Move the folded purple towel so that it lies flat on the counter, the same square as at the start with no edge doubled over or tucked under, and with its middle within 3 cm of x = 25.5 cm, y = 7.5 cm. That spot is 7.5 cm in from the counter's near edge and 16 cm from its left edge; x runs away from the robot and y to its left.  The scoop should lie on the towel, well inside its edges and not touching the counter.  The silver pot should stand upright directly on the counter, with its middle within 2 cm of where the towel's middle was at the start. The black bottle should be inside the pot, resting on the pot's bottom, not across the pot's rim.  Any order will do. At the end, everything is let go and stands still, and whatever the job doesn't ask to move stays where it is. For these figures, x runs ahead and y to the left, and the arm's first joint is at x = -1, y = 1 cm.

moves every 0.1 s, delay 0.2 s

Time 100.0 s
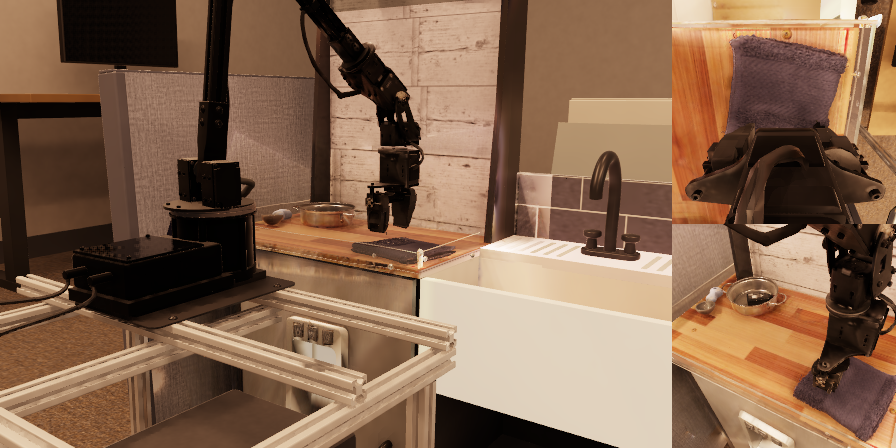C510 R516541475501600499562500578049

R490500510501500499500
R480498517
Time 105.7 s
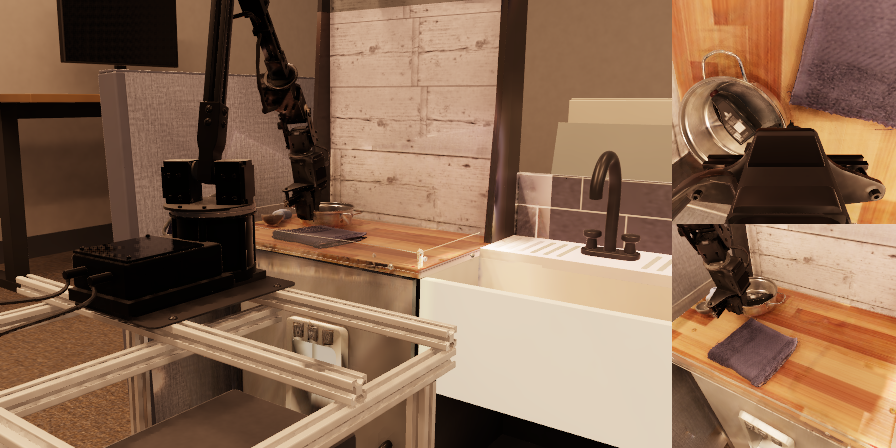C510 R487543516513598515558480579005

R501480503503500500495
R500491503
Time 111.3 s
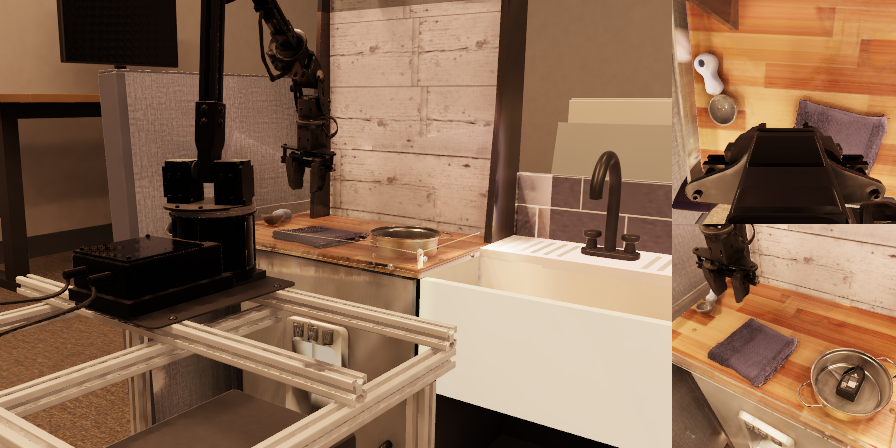C510 R486531513498599513416491554029

R481500526500487499500
R491499512500493499500
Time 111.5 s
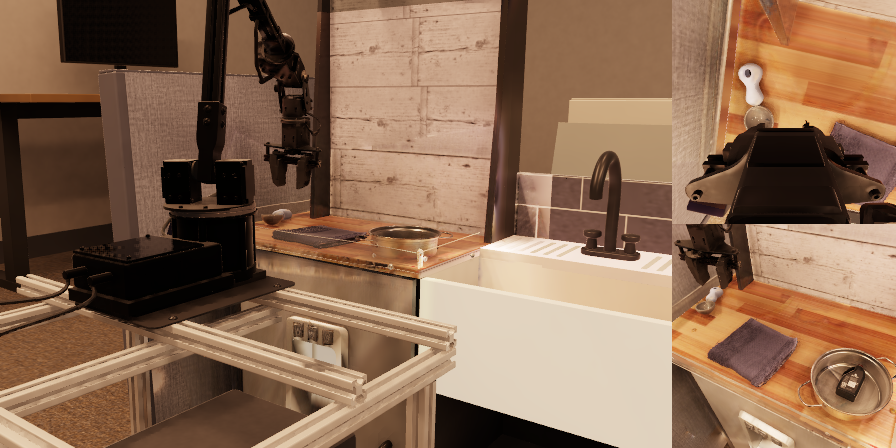C510 R479531522498599511409493541031

R497498505500497499500
R498498501
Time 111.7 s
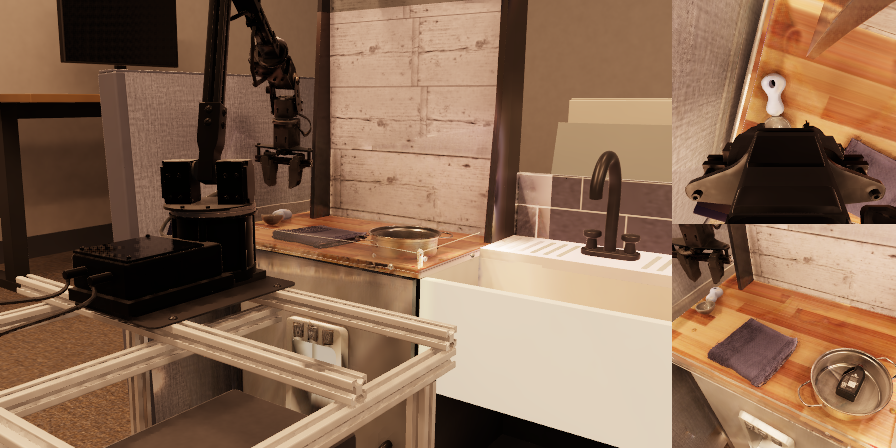C510 R477532526497599511407493535031

R498498501
R498497501
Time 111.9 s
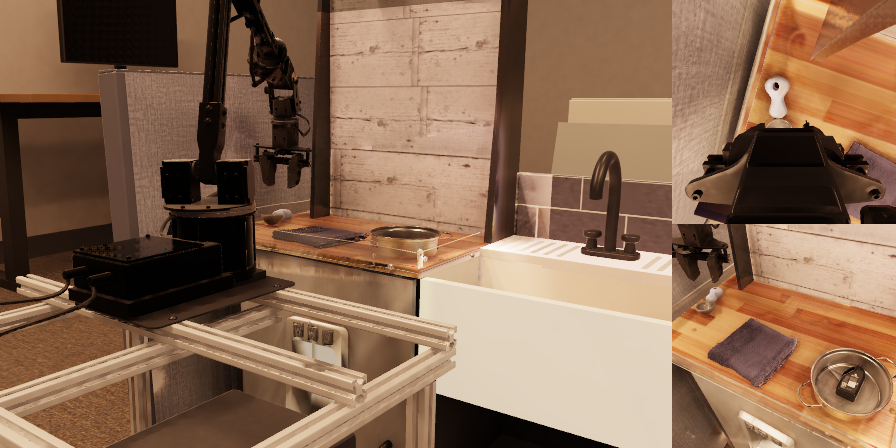C510 R477532526497599511406494534031

R498497501
R499498501
hold
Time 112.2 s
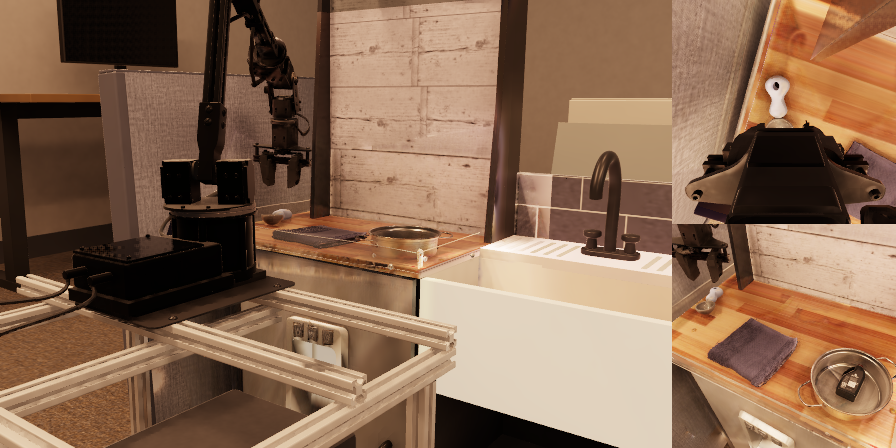C510 R476532526497599511406494534031

hold
hold
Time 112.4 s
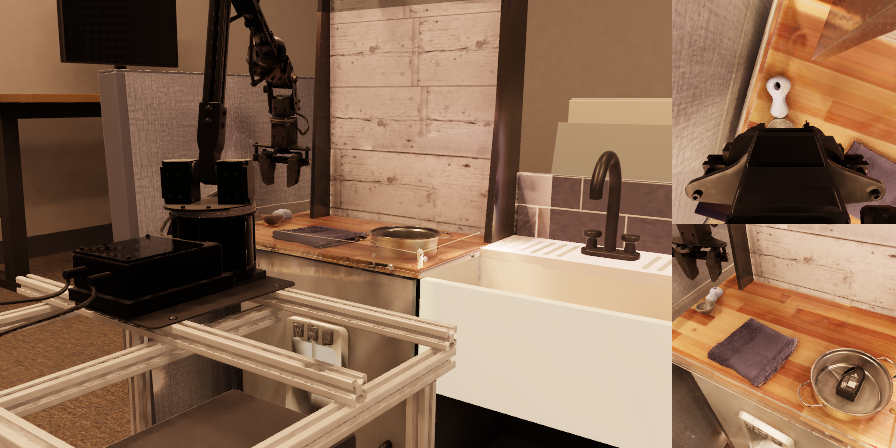C510 R476531526498599511406494534031

hold
R499509500
R499517499
R499529500499501501500
R499538501
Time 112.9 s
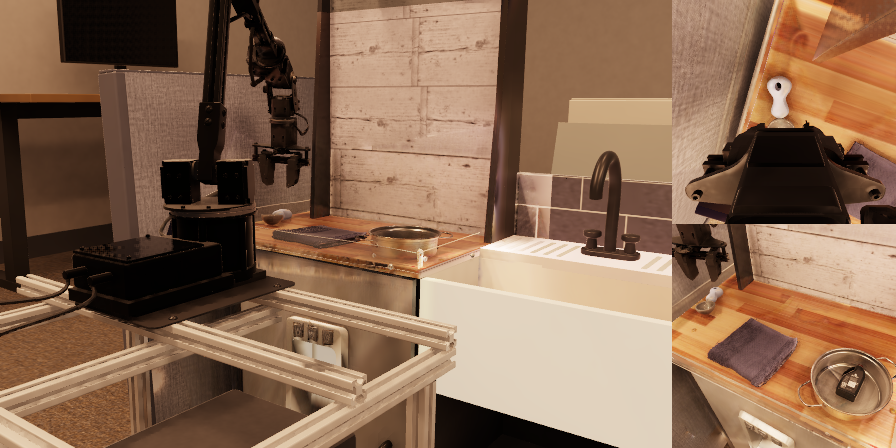C510 R476532527498599511406494533031

R498534500
R498524498
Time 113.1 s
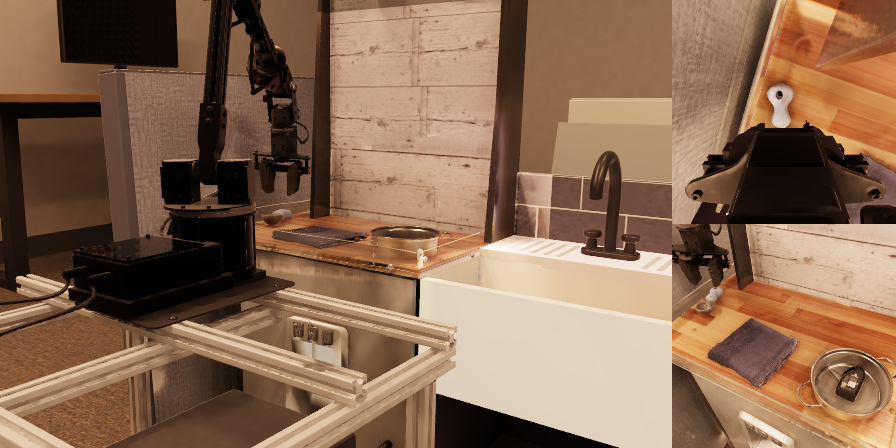C510 R476537528498599512406494533031

R499511499500500500469
R500505498500501500469
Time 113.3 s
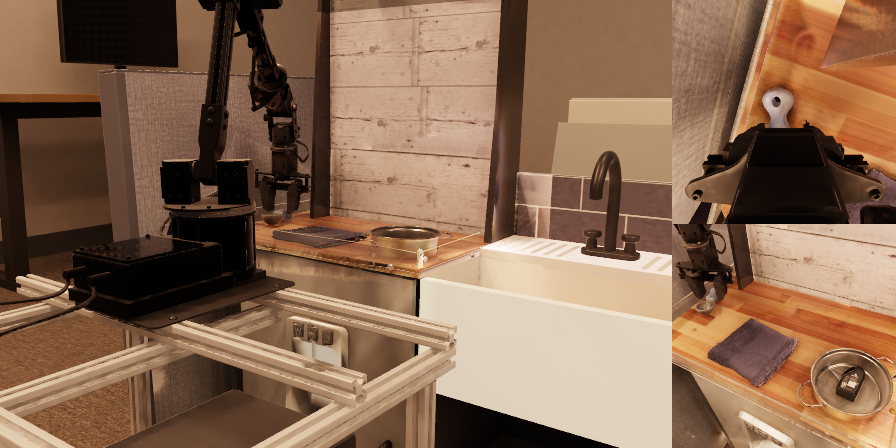C510 R476543528498599511406494533031

R499503498500501501481
R499503499500501501481
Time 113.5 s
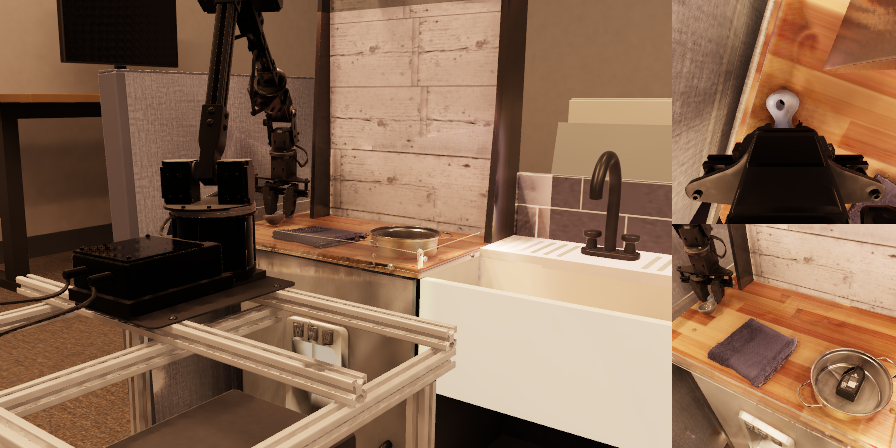C510 R476545528498599511406494533019

R500502499500500500481
R502489500501501500490
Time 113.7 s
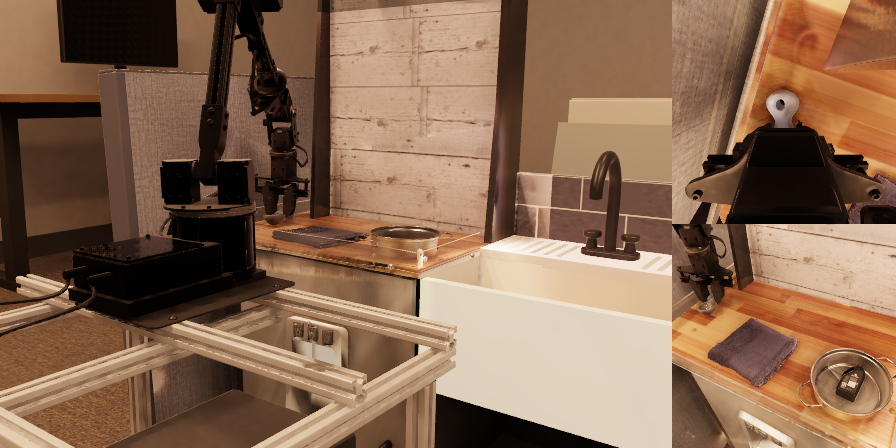C510 R476545528498599511406494533019

R504475502503501500490
R504472500
R505470499
R504483499
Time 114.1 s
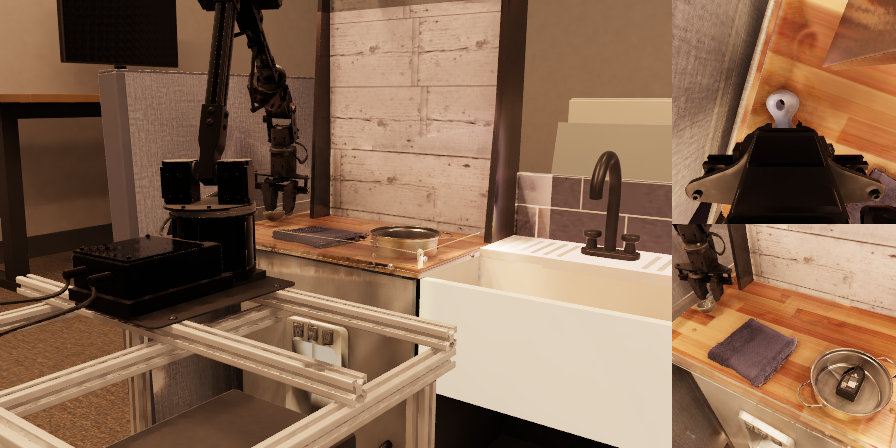C510 R476542528498599511406494533019

R503491501
R502495501
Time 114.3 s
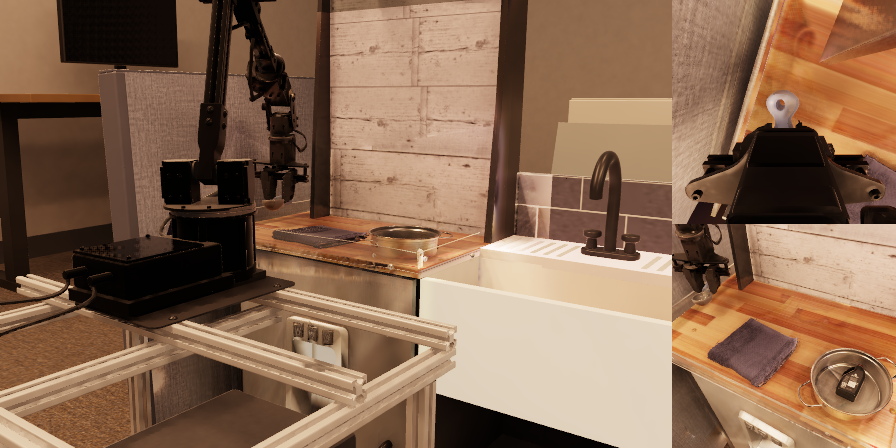C510 R475538527498599511406494532019

R502495501
R502495501
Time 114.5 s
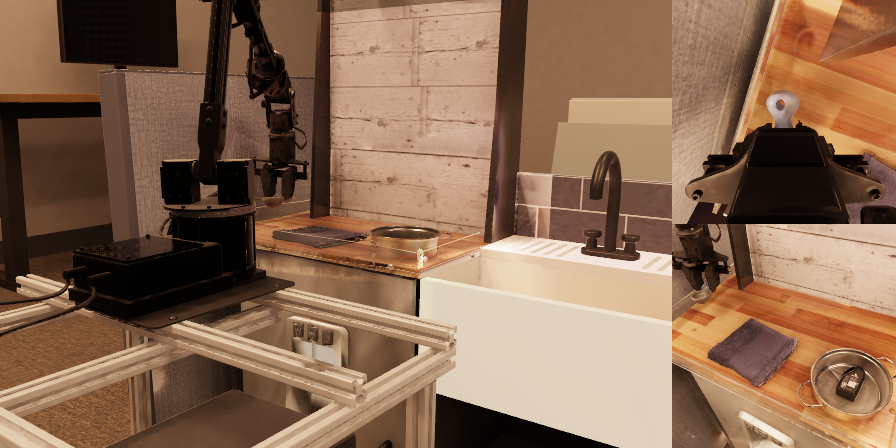C510 R475537527498599511406494532019

R502495501
R501497501
hold
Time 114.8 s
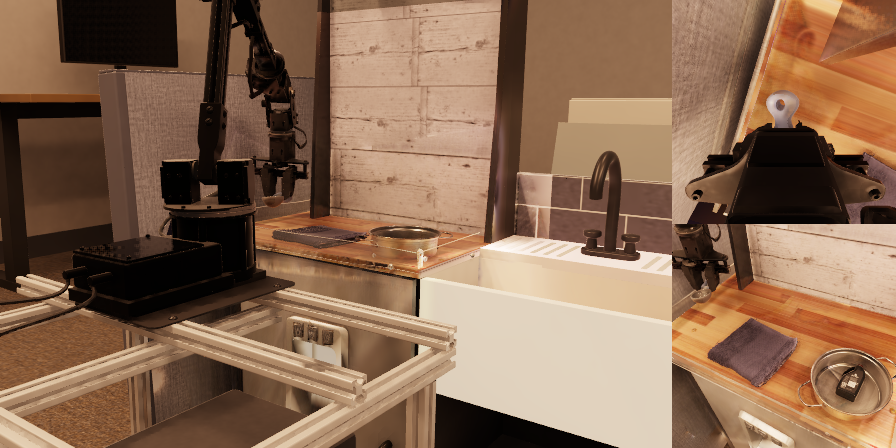C510 R475537527498599511405494532019

hold
hold
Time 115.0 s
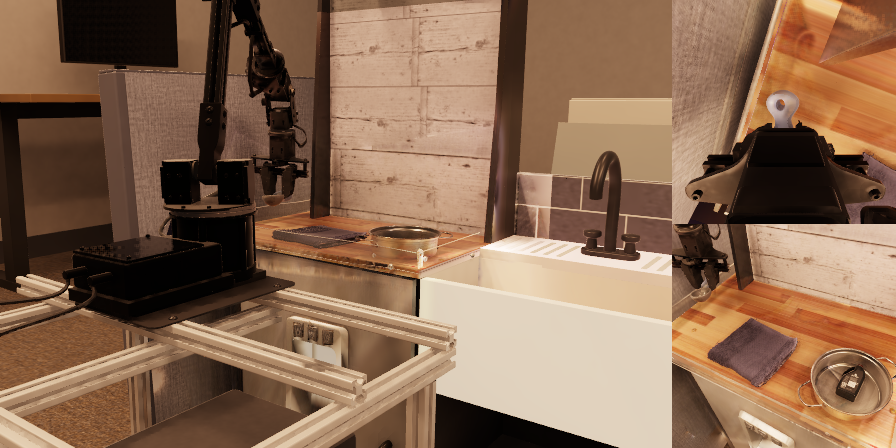C510 R475536527498599511405494532019

R504501491500498499490
R508502482500496499490
R517501465499492499490
R526501451499489498490
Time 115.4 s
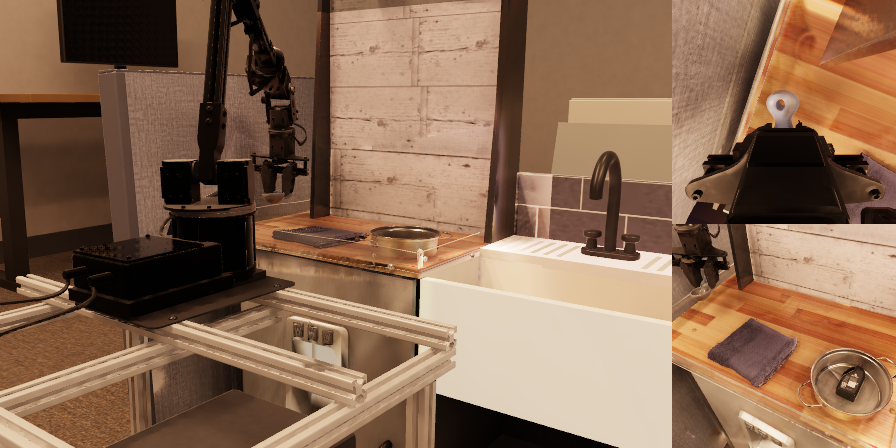C510 R476535526498599512404494529019

R531499444500489497490
R531499443500488497490
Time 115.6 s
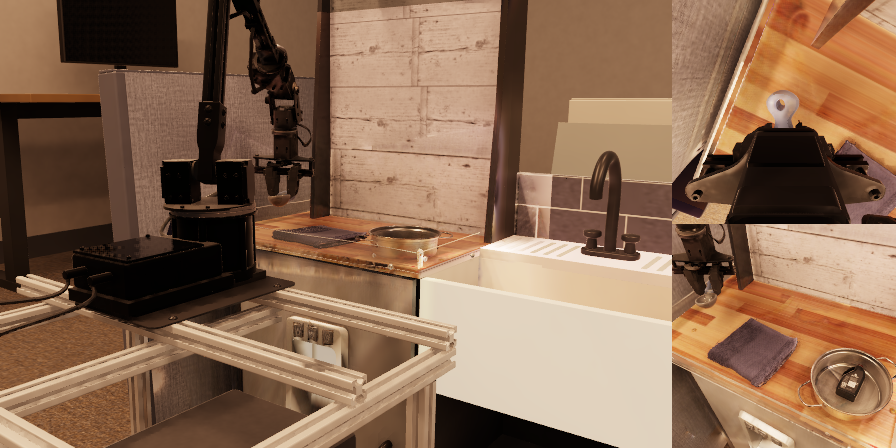C510 R479536519498599510402496519019

R526507450500490498490
R522515459500493499490
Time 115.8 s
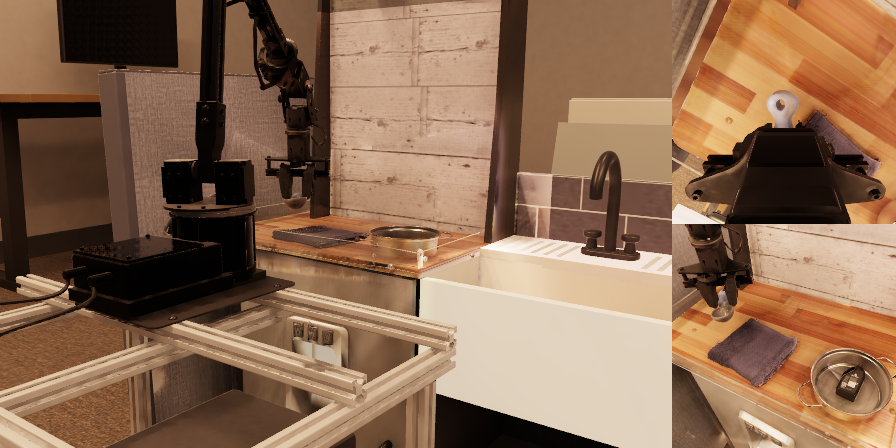C510 R485535508499600510400498508019

R511521476499498500490
R503523489498501501490
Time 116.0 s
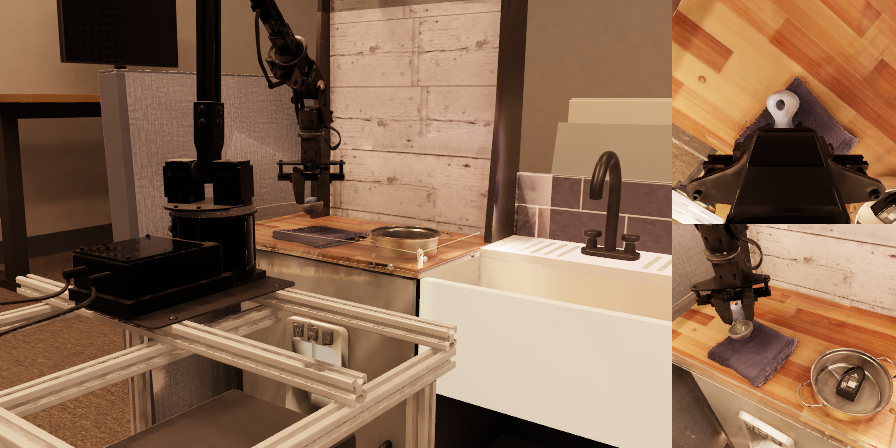C510 R490536499500599510400500499019

R499516496498501501516
R498510496498501501516
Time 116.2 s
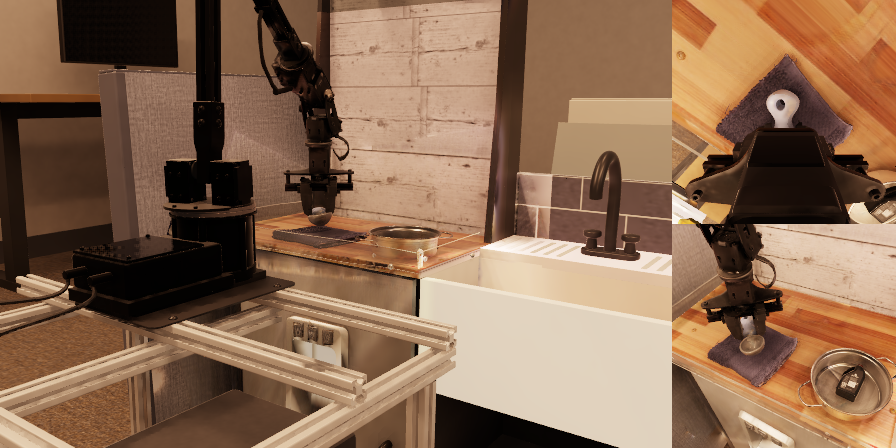C510 R493539496500599511400501498019

R499505497499501501513
R499504498
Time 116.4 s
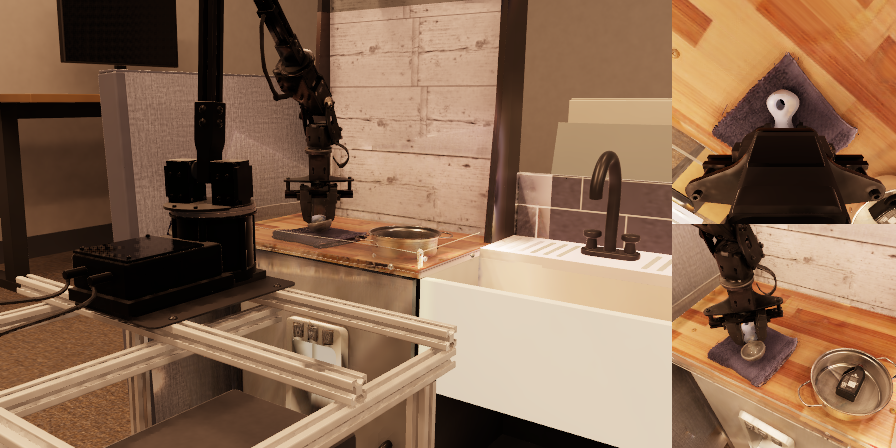C510 R493541495500599510400500498026

R499504498
R499504498
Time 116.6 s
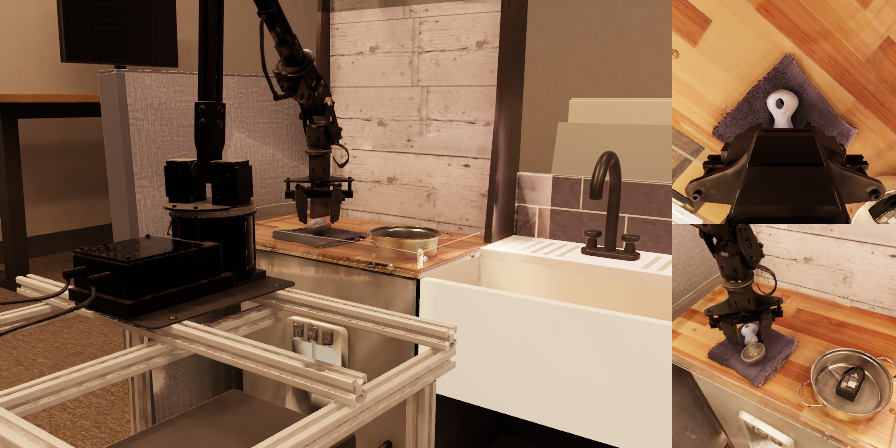C510 R493541495500599510400500498033

R499503498
hold
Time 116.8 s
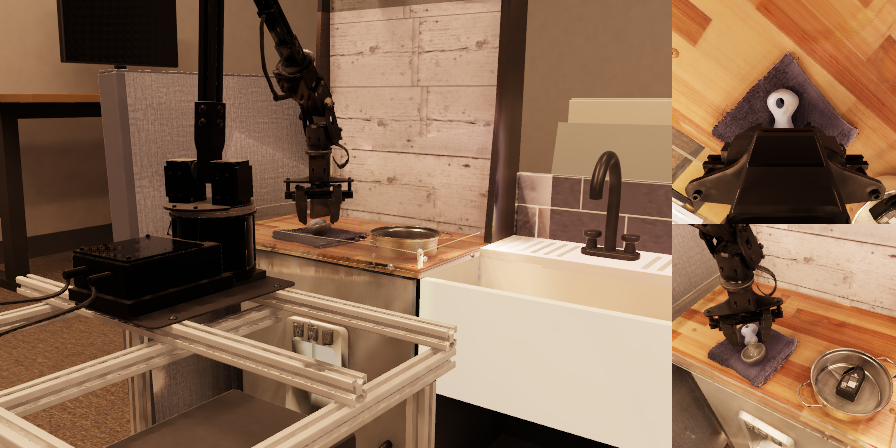C510 R493541495500600510400500498033

hold
hold
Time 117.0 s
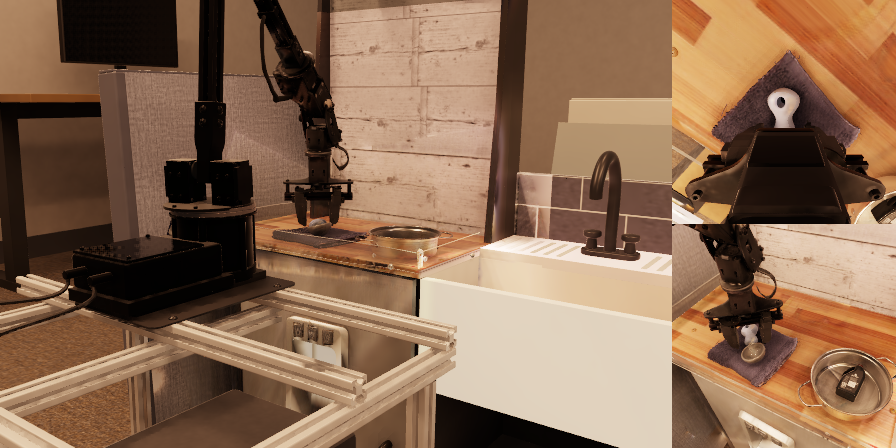C510 R492542495500600509400500498033

hold
R502490501500500499500
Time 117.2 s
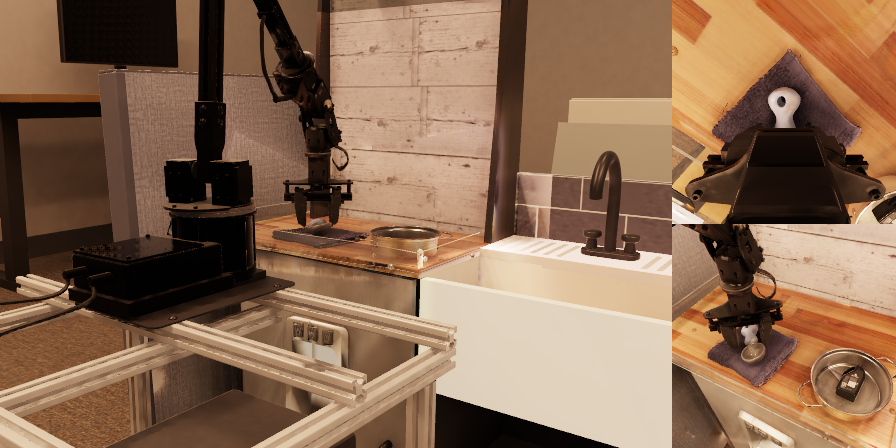C510 R492542495499600509400500498033

R505479503502500498500
R496466502500503499505
R489454503499508499505
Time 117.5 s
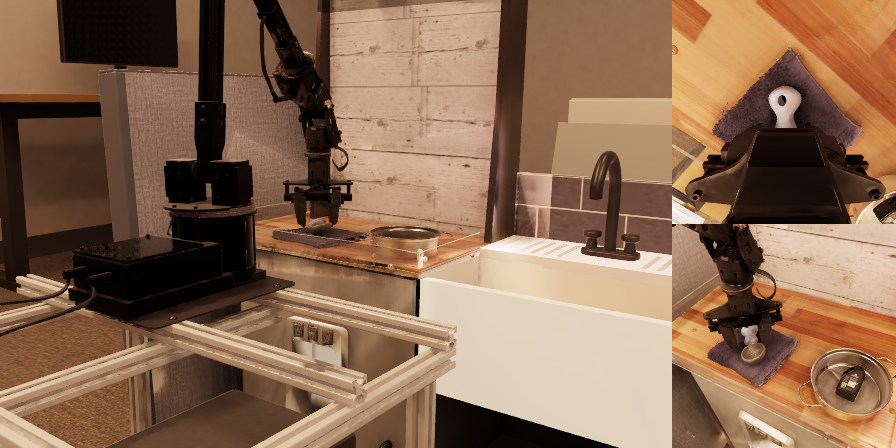C510 R492542494499600508400499499033

R480456507498512498512
R473463509496515499510
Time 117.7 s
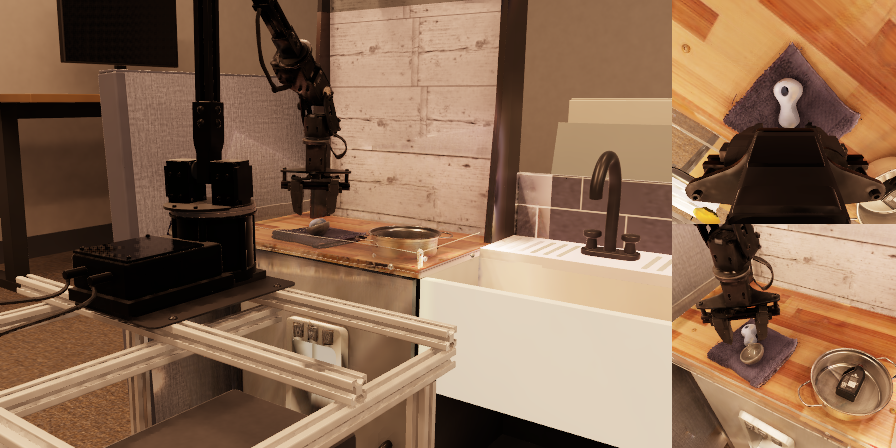C510 R491535493498600506400497506036

R476475507497510499509
R485482506499505499500
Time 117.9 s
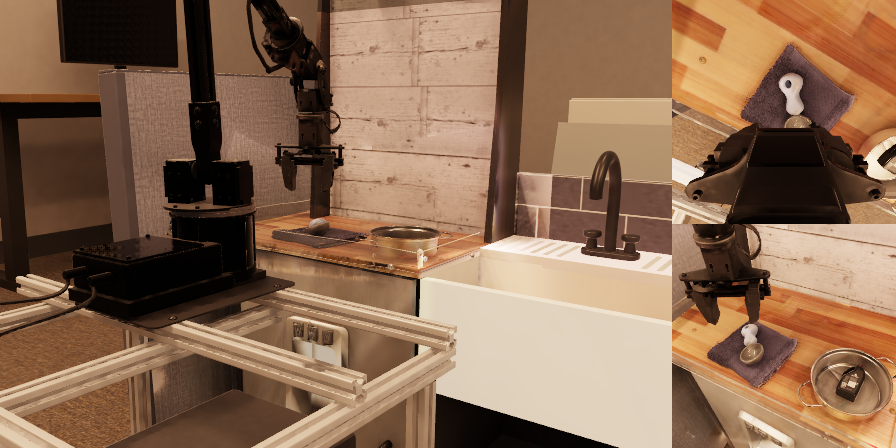C510 R487528494499600503402498520043

R493490503
R498493503
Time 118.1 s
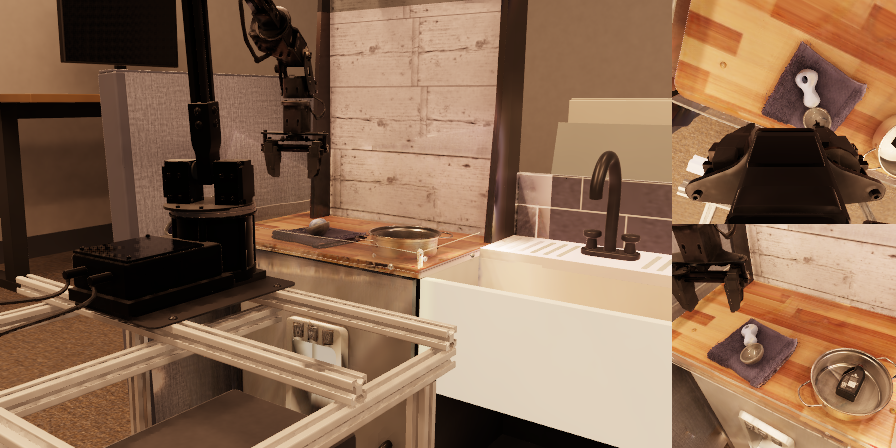C510 R483524495499600501404499527049

R499495501
R499495501
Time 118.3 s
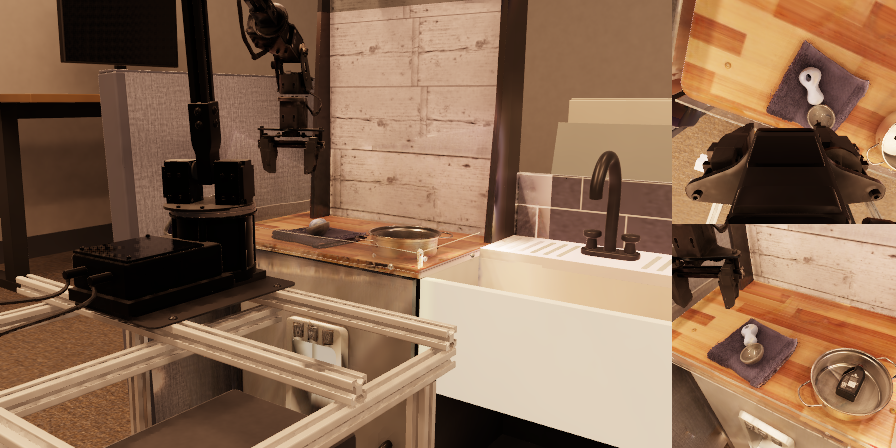C510 R482523495499600500404499528049

R499496501
R499496501
R500497501
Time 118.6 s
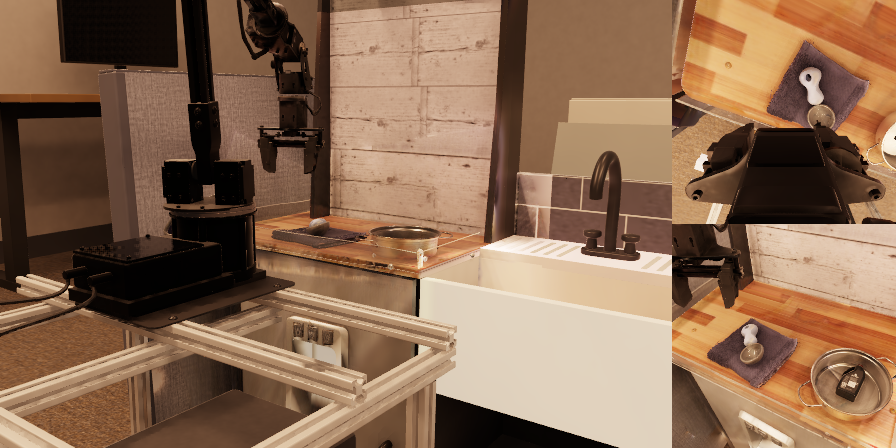C510 R482523495499600500404499528049

R500497501
hold
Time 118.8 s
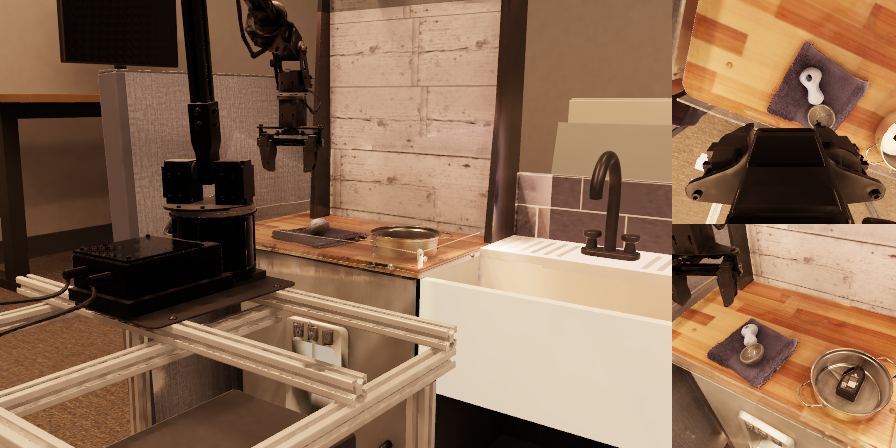C510 R482522495499600500404499527049

hold
hold
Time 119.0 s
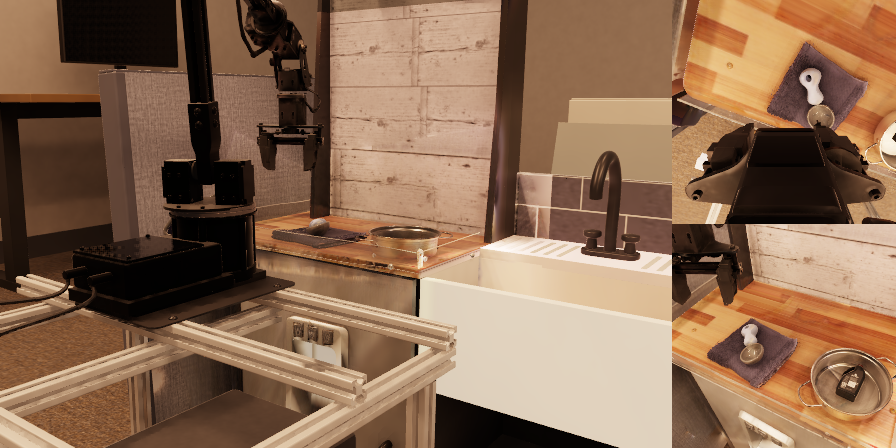C510 R482522495499600500404499527049

hold
hold
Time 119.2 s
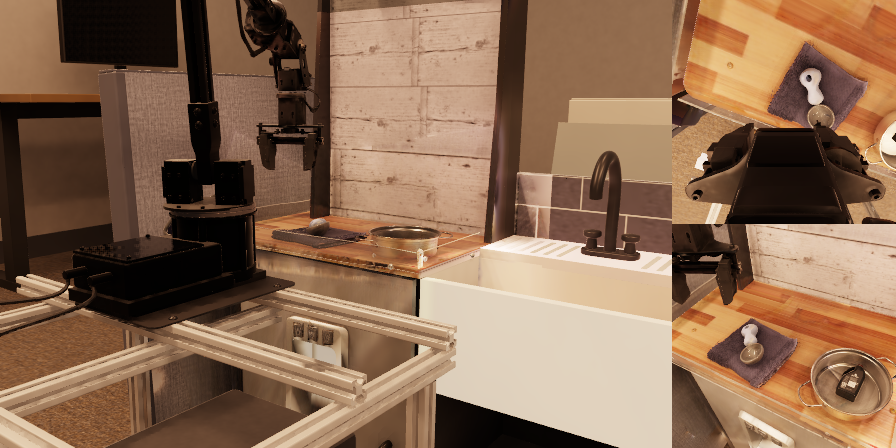C510 R482522496500600501404499527049

hold
hold
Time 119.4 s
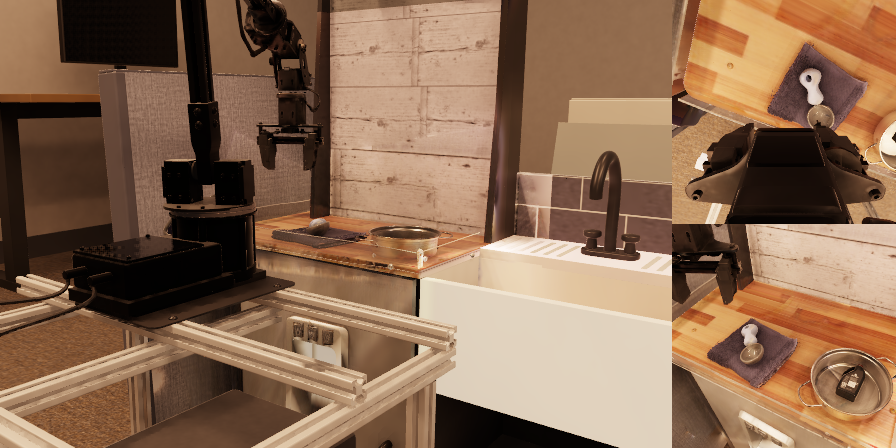C510 R482522496500600501404499527049

hold
hold
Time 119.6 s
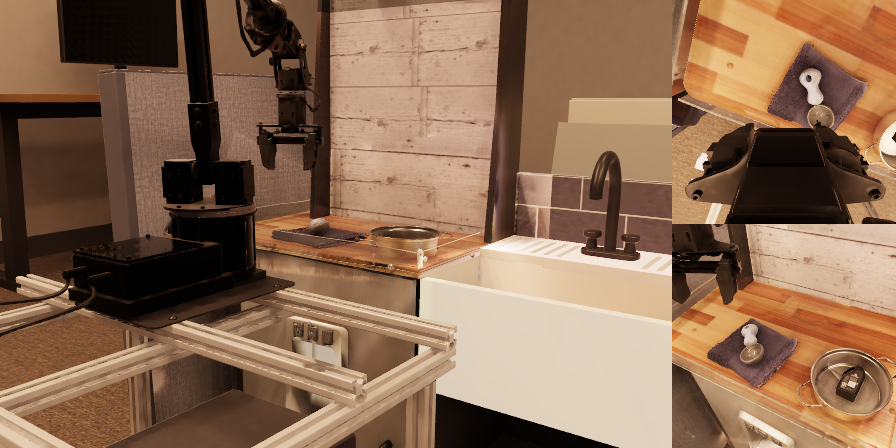C510 R482522496500600501404499527049

hold
hold
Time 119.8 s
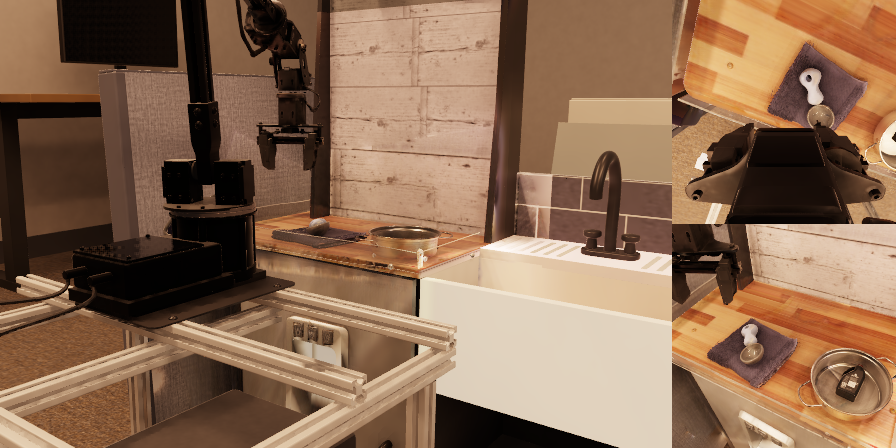C510 R482522496500600501404499527049

hold
hold
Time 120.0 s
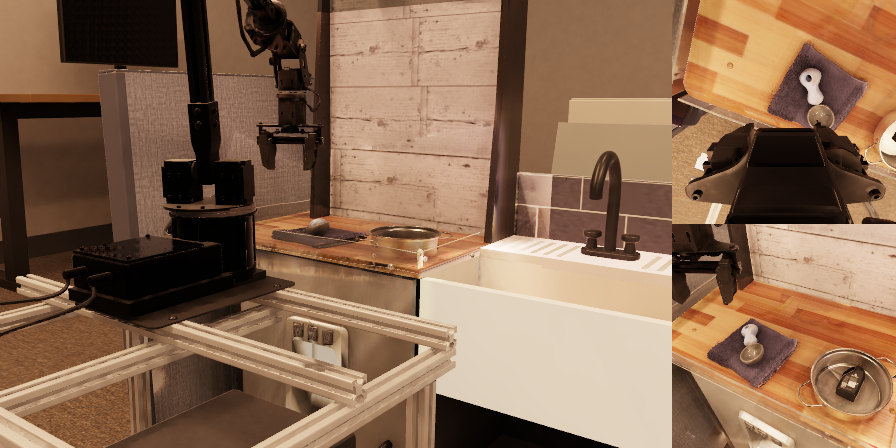C510 R482522496500600501404499527049

hold
hold
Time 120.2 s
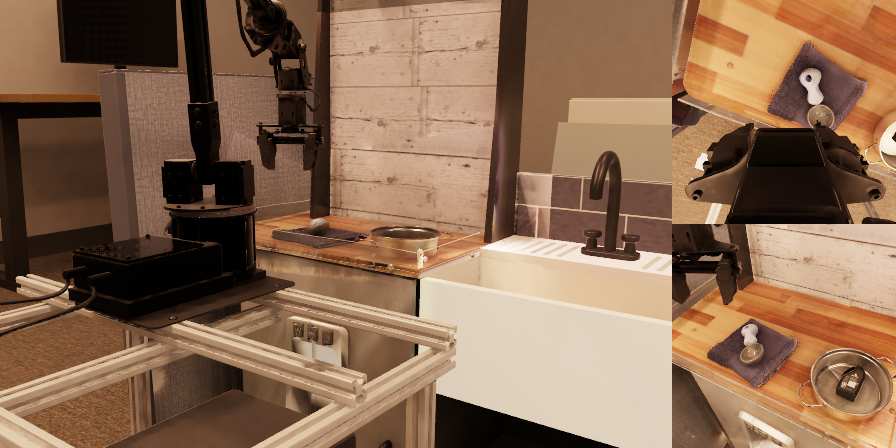C510 R482522496500600501404499527049

done
